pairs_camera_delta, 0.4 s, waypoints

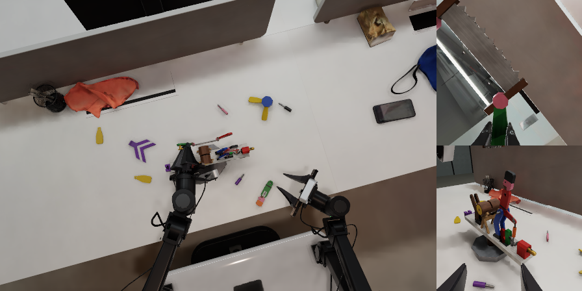R 218 121 1145, -87 -47 14, 48 -86 14, 46. L -96 7 1022, -1 -94 34, -61 28 74, 13. Camera 1353, 0 -16 -99

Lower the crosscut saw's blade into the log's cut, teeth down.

R: position x=+0 y=+0 z=+0 rotation rx=-0.2 ry=-0.2 rz=-0.5 grip=+1 | L: position x=+1 y=+13 z=+85 rotation rx=+2.2 ry=-1.6 rz=+0.5 grip=-13
